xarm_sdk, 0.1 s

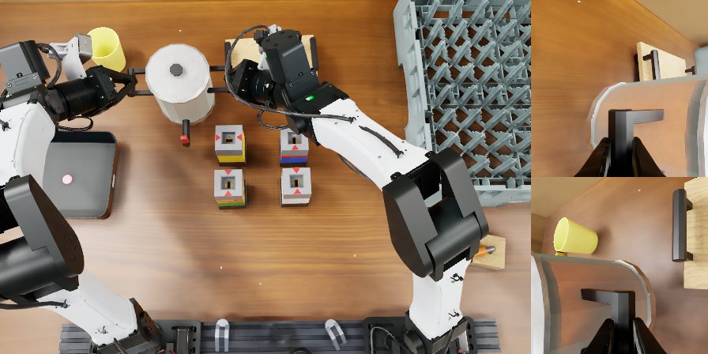R 468 87 152, 51 65 -56, 8 -68 -72, 14. L 460 281 155, 58 -58 -57, -3 -72 70, 14. Camera 33 24 898, 30 0 -95, -1 -100 -1
right.set_servo_cartesian([467.8, 86.9, 151.8, -127.6, -23.8, -20.6])
right.set_gripper_position(130)
left.set_servo_cartesian([459.8, 281.4, 155.4, 129.2, -25.8, 25.4])
left.set_gripper_position(131)

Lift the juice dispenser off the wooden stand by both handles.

right.set_servo_cartesian([461.7, 87.3, 115.9, -130.7, -21.5, -20.8])
right.set_gripper_position(0)
left.set_servo_cartesian([453.8, 281.5, 120.1, 130.8, -21.9, 24.3])
left.set_gripper_position(0)
